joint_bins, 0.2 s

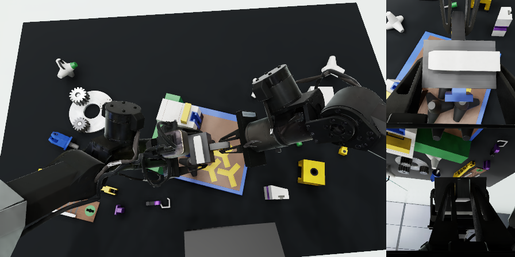R joints 42 102 -106 48 10 121, 345 -35 178, 4 60 -80, -99 -7 -10, 14. L joints -36 94 -67 -3 -35 49, 342 20 174, 11 -89 -43, -99 -7 -11, 65. Camera 230 41 677, 30 -2 -95, -7 -100 0

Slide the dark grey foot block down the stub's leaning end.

127 128 129 128 129 127 0 128 128 128 128 128 128 206
